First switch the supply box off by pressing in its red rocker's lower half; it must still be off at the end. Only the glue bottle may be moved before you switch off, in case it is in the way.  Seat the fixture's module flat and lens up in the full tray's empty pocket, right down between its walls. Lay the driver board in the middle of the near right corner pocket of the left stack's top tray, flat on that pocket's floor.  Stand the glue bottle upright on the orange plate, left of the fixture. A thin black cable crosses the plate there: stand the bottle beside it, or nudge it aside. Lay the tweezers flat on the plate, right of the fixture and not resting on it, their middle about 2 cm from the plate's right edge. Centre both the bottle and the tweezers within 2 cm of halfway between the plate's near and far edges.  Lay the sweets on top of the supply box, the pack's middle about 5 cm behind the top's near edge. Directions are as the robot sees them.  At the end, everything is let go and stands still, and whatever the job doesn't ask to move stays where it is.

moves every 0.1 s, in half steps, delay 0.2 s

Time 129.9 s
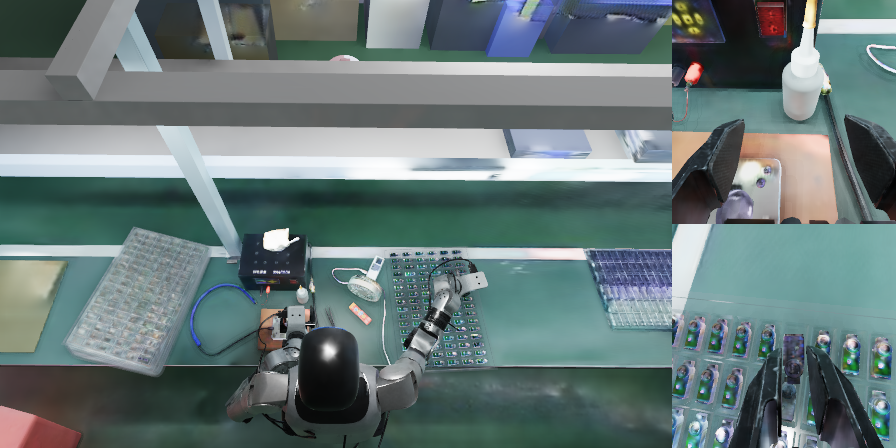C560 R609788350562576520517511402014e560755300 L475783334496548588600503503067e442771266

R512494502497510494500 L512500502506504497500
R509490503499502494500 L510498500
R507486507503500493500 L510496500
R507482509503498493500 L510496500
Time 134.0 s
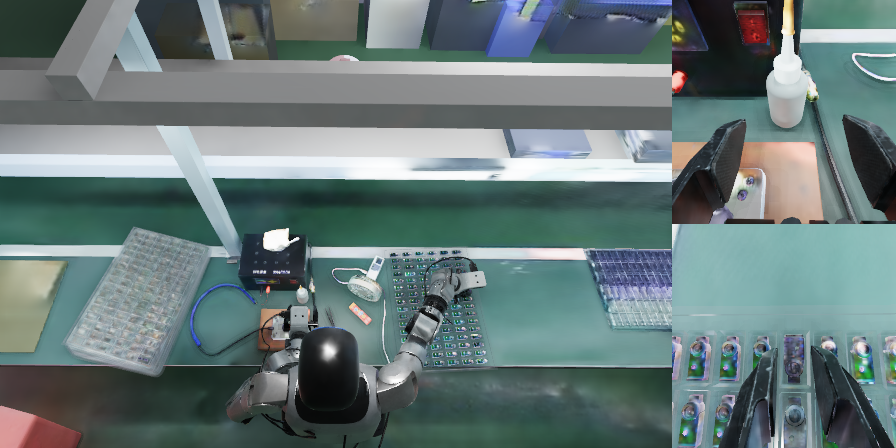C560 R612793350566575508505506400021e560745307 L478783336500543590600501500062e442771267

L496512525
L495510523
L495510523
L496510525
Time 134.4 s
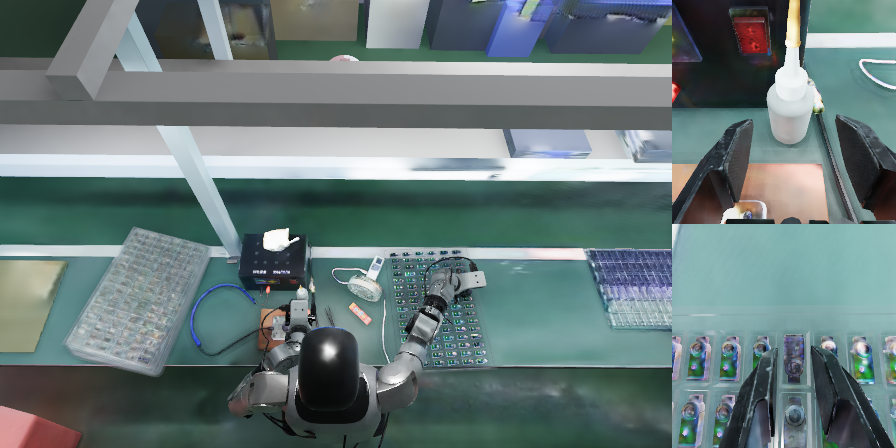C560 R612793350566575508505506400021e560745307 L477784341500543590600501500054e443772270

L495508523
L495508521
L497506517
L497506519
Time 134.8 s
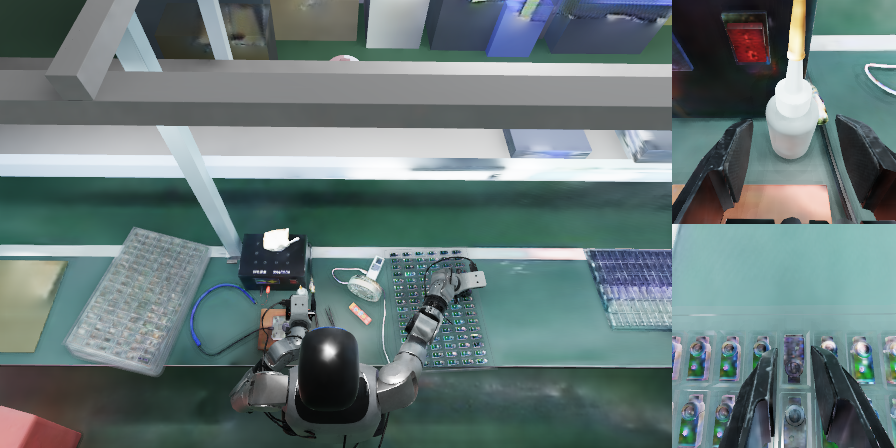C560 R612793350566575508505506400021e560745307 L477785344500543590600502500054e444772272

L497504519
L497506519
L496504513500500498492
L497502507500500498492
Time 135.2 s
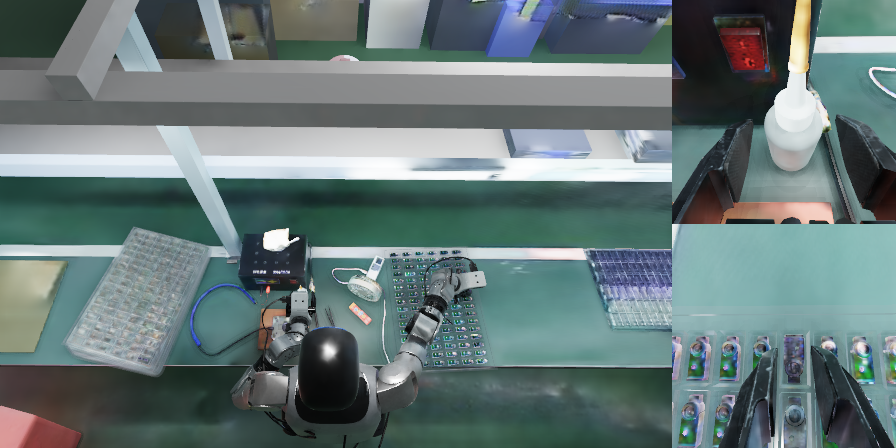C560 R612793350566575508505506400021e560745307 L477786347500543590600502500054e444772274

L497500505500498498484
L494502503498498500484
L494502503498498500484
L496502503498500500488
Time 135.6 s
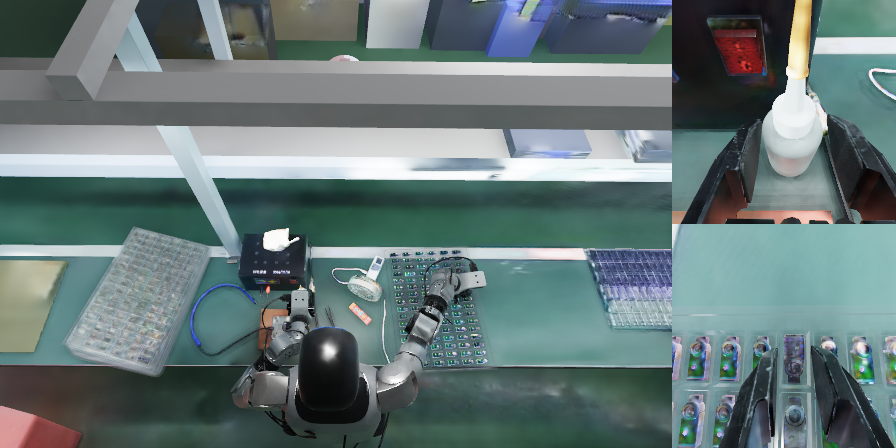C560 R612793350566575508505506400021e560745307 L477786348500543590600501499039e444772275

L496502503500498500492
L496502501500498500492
L496500501500498500492
hold
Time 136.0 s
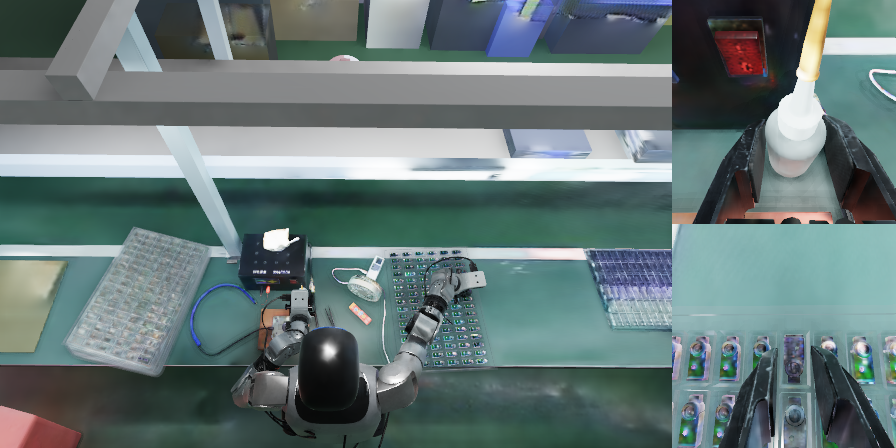C560 R612793350566575508505506400021e560745307 L477786348500543590600500499035e444772275

hold
hold
R498482500500498500500 L498484490
R496464501500496500500 L499468478500502500490
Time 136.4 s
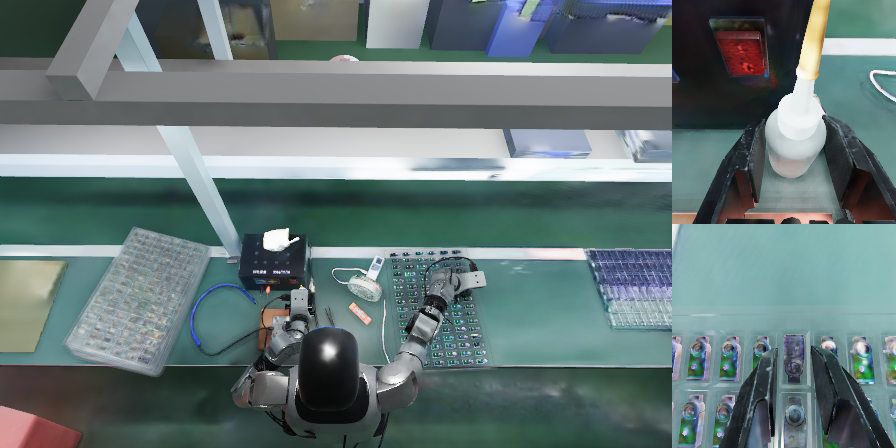C560 R612793350566575508505506400021e560746307 L477786348500543590600500500035e444772275

R477456510500482498500 L489448469506512497490
R455458525502466498500 L480438465511524494490
R433470522501456496516 L470442464513530494490
R420470516503456493516 L473444468513532494490
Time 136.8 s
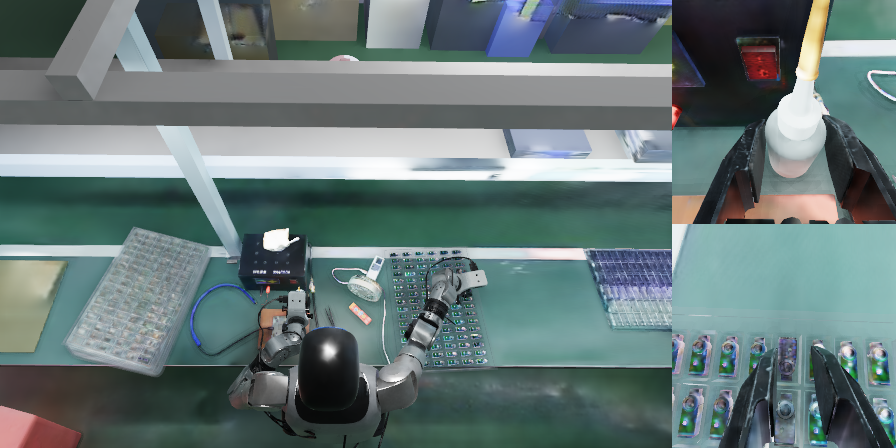C560 R611790349566574510512502401021e559751304 L474782345502544590600502497035e441770273

R433474514505466495510 L481454483513522492490
R434474508507468495500 L480454489512522496490
R429480497508468497500 L474456488510526497490
R428486495508470497500 L470460486508524501490
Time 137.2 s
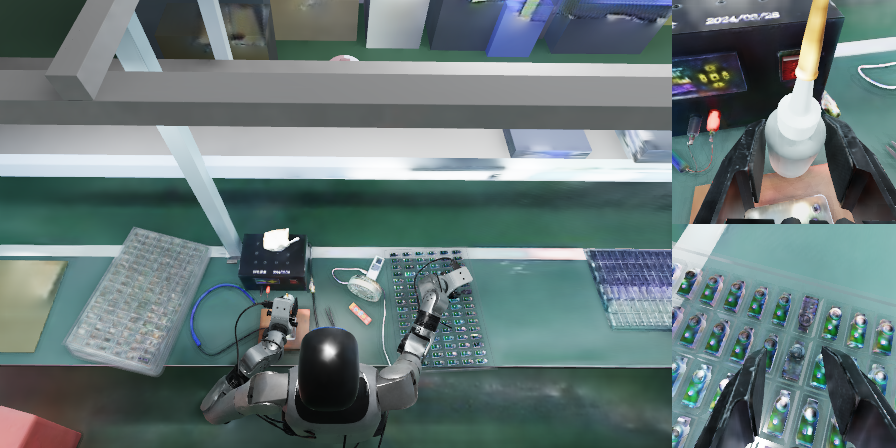C560 R600787351565572524534500406035e556760297 L468776339516540590598502482035e429760264

R428482493512468496500 L468460491508526499490
R423484488512464496500 L462466492506528501490e477424467
R431486486510468498500e470530462 L462472492505524503490e480432475
R427484487512466498500e468526462 L462476492504524499490
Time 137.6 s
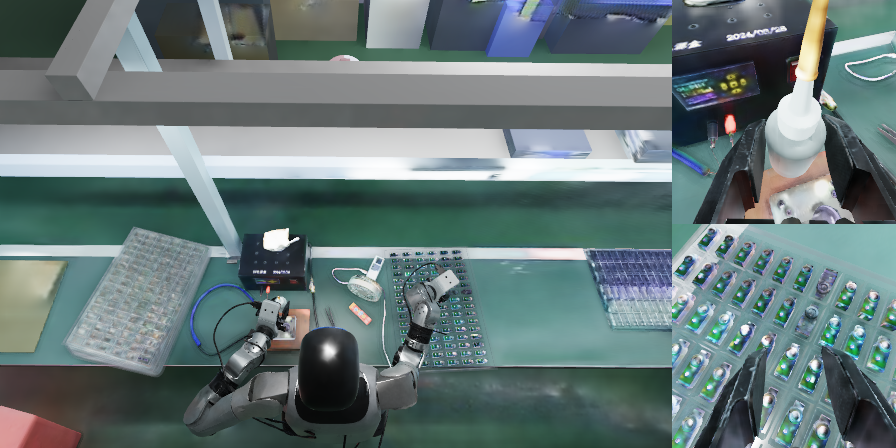C560 R588787348561570537551501414035e553766290 L462773335529540587595503467035e424749257

R426488479512466498500 L459486486502524498490
R448488476510474497500 L462494488500520500490
R439486483512470498500 L468500489500518500490
R430490480512464500500 L469510484500516498490
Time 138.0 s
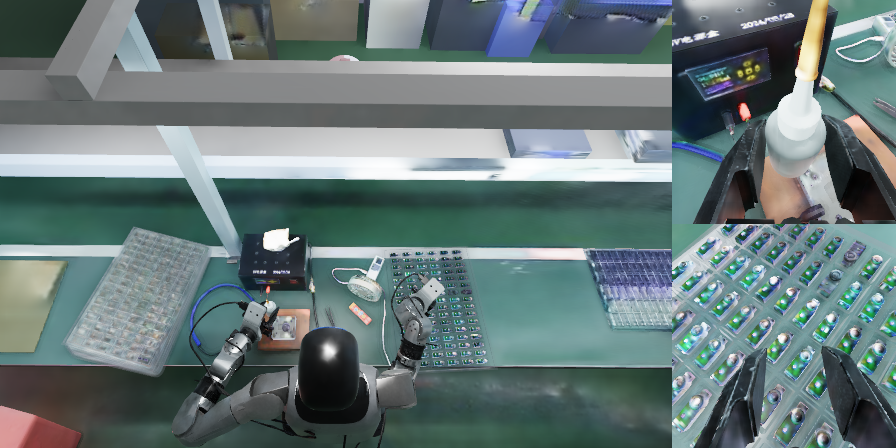C560 R577786344554567551566504425035e548771282 L456772332541543581589501454035e422740252

R421494474512458502500 L471520484498514498490
R417490474515456504500 L478520489500510500490
R417490476515454504500 L489520494500508500490
R421488476513456504500 L493522495
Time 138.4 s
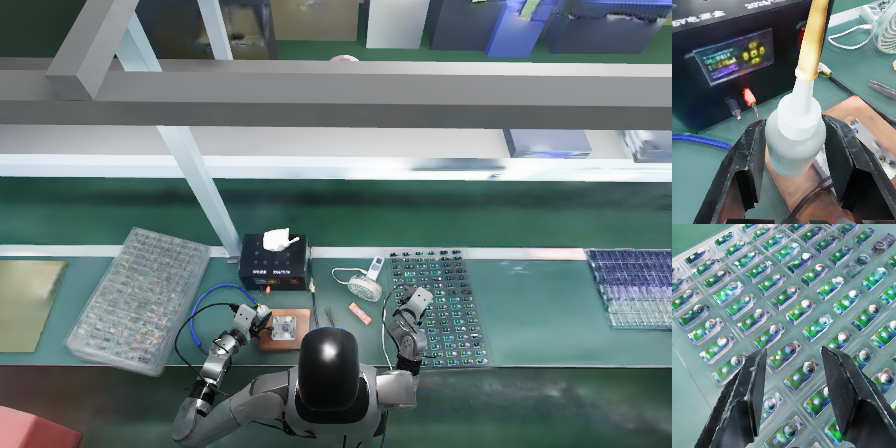C560 R566786340542564564580506441035e548772272 L451774329549543576584498446035e423740250

R424488477512456502500 L495520495
R427490475512454502500 L497520490
R432490476510454502500 L498512484
R434490480511454504500 L497504480
